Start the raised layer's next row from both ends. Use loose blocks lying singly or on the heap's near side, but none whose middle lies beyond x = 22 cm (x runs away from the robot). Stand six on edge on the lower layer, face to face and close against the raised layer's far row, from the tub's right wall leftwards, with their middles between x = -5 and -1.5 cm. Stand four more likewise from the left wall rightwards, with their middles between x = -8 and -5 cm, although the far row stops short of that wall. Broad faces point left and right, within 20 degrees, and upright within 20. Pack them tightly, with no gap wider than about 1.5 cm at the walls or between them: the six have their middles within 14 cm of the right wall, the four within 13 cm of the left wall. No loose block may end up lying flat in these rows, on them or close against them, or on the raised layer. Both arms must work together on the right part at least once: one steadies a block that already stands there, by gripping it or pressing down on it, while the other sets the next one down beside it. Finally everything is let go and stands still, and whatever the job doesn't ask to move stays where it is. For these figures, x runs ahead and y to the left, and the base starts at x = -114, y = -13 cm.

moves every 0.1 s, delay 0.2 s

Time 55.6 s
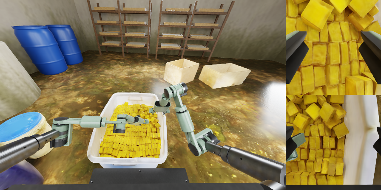C538 R532652382500591541600499501077e569628307 L505688385539579548592466481055e397611327 E500537

L495507510515513517500e514502498
L497505505509507510500
L498502503504503505500
hold
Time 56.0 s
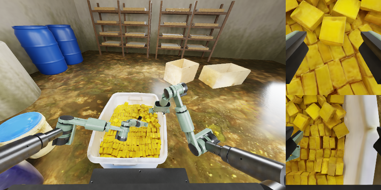C538 R532652382500591541600499501077e569628307 L502692389529575560591497459055e402610328 E500537

hold
hold
hold
L501504500500503500500
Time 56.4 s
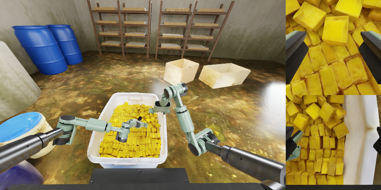C538 R532652382500591541600499501077e569628307 L502692389529575560591499458055e402610328 E500537

L501507501500506500500
L502513504500507500495
L503517507500507500495
L505517509500504500495
L506515510
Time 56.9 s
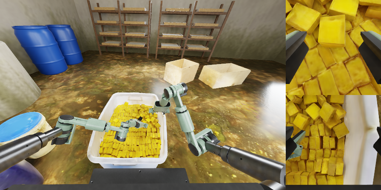C538 R532652382500591541600499501077e569628307 L503696392535574557586499449051e402610328 E500537

L506510506
L504506503
L501503501500500500495
L500501500500500500495
